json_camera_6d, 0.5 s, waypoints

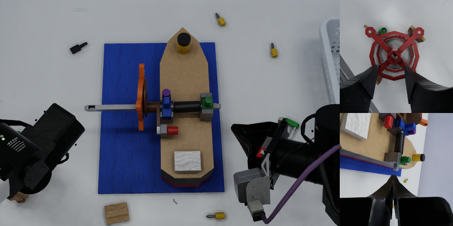R 116 32 753, -85 -18 50, -16 -81 -57, 0. L -288 92 777, -60 -9 79, 56 -76 34, 41. Camera 860, 1 -37 -93
{"right": {"position": [0.116, 0.032, 0.753], "rotation": [-0.504, 0.563, -0.655, -0.161, -0.807, -0.569], "gripper": 0.000}, "left": {"position": [-0.288, 0.092, 0.777], "rotation": [-0.570, -0.648, -0.505, 0.557, -0.757, 0.342], "gripper": 0.041}}

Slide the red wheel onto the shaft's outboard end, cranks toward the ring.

{"right": {"position": [0.116, 0.032, 0.753], "rotation": [-0.504, 0.561, -0.656, -0.161, -0.808, -0.567], "gripper": 0.000}, "left": {"position": [-0.300, 0.087, 0.795], "rotation": [-0.565, -0.648, -0.511, 0.557, -0.757, 0.343], "gripper": 0.042}}
